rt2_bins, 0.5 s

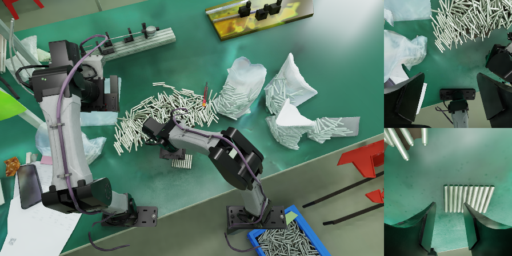R 224 76 30, 26 -1 -97, -9 -100 -1, 44. L 280 274 310, 48 -1 -88, -1 -100 1, 87. Camera -105 -15 913, 46 2 -89, 1 -100 -2

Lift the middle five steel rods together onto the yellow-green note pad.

0 124 111 125 128 127 128 205 128 128 128 128 128 128 0
